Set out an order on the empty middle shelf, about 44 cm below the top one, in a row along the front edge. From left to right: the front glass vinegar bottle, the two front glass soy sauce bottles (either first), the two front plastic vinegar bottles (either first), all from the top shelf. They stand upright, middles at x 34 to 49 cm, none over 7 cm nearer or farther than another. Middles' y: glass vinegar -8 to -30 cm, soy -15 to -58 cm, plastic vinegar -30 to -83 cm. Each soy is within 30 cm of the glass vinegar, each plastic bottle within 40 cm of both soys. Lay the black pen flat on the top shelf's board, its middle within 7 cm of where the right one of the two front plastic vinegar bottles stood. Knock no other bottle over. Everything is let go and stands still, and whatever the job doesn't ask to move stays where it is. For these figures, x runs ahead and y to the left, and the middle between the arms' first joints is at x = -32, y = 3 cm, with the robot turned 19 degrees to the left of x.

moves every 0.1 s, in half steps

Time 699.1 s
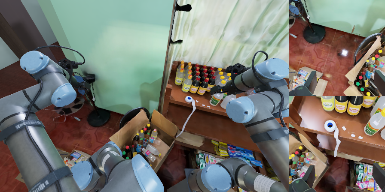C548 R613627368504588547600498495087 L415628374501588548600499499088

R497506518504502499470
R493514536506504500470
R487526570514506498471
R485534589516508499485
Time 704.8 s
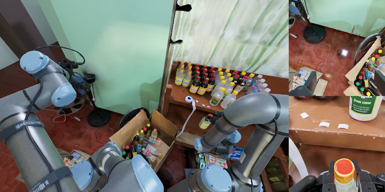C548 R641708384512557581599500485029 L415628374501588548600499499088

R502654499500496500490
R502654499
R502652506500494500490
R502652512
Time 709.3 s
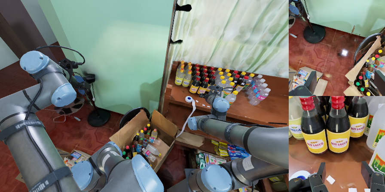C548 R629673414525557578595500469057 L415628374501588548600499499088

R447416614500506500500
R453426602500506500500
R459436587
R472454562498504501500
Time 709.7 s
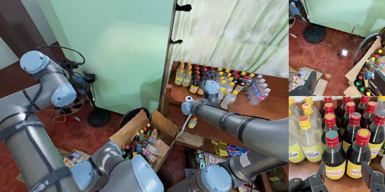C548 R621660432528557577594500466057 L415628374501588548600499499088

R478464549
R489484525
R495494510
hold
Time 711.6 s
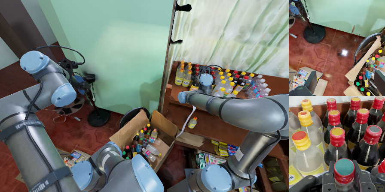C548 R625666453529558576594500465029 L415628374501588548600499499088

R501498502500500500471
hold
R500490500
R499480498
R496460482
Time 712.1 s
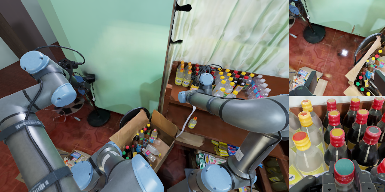C548 R625666452529558576594500465029 L415628374501588548600499499088

R492446469
R482452432
R475466405
R485478370
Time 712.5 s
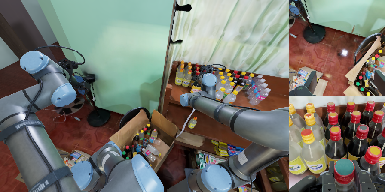C548 R622658442529558576594500465029 L415628374501588548600499499088

R499480357
R531490351502496499490
R550496357
R570502361502494499490
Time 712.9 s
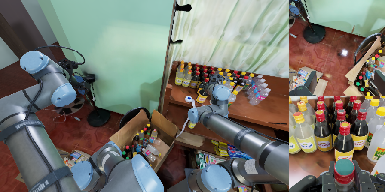C548 R626656415528558577594500466029 L415628374501588548600499499088

R573500364
R575520370500494500490
R573540375
R555588412500494500490
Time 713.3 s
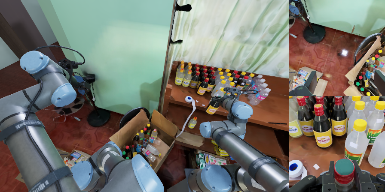C548 R640662388525558578595500470029 L415628374501588548600499499088

R541620446
R527650479500494500490
R523652486
R519654494500494500490
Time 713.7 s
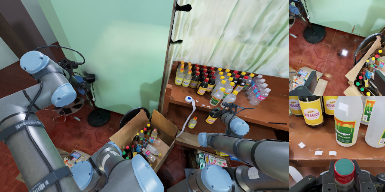C548 R646688383522557579596500472029 L415628374501588548600499499088

R519654494
R521654493500494500490
R518656492
R521656493500494500490
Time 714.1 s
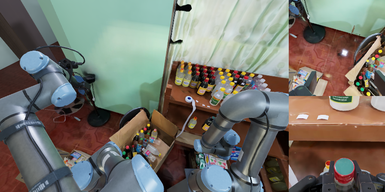C548 R649717382520557579597500475029 L415628374501588548600499499088

R519656494
R522654497500494500490
R521654501
R530646528500494500490
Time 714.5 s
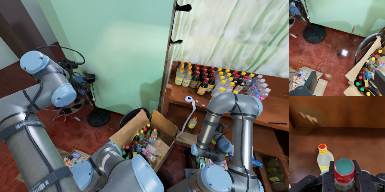C548 R653746382517557580598501479029 L415628374501588548600499499088

R536638551
R546608590
R551586612
R549552617
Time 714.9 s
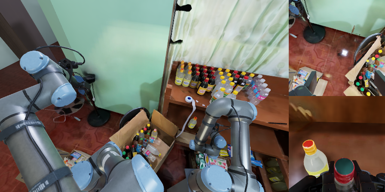C548 R661765399516557580598501480029 L415628374501588548600499499088

R543540604
R529536575
R522542554
R510540524
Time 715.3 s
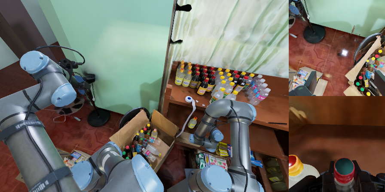C548 R666772412516557580598501480029 L415628374501588548600499499088

R506530513
R501518502
R501512502
R502504499
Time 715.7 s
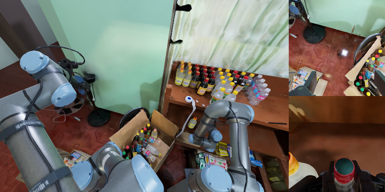C548 R667776413516557580598501480029 L415628374501588548600499499088

hold
hold
hold
R500502500499500498529
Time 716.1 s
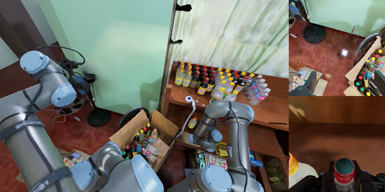C548 R667776413516557580598500480029 L415628374501588548600499499088

R500502500499500498529
R499498492500500500529
R498494486500500500522
R492484463500500500511
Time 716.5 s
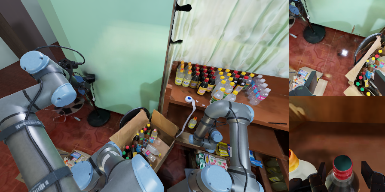C548 R666776411516558580598500480058 L415628374501588548600499499088

R489474447
R481458418500502500500
R480446401500504500500
R471416398500506500500
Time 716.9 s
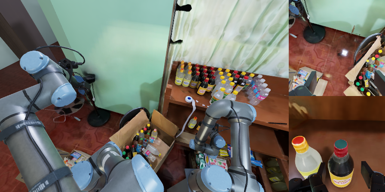C548 R663768395518558580598500478057 L415628374501588548600499499088

R463392407
R455362445502504499500
R455352477502504499500
R454342507502506499500
